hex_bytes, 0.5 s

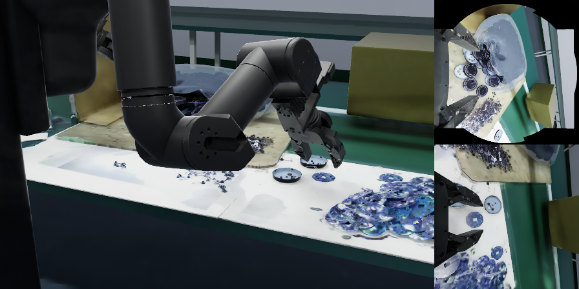R 239 441 1091, 36 77 53, 83 0 -56, 62. L -189 301 1360, 62 61 49, 61 1 -79, 108. Camera 485, 0 35 94, 100 0 0

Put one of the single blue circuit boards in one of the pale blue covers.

7057EC9128008047FF6D8800800800800800800000
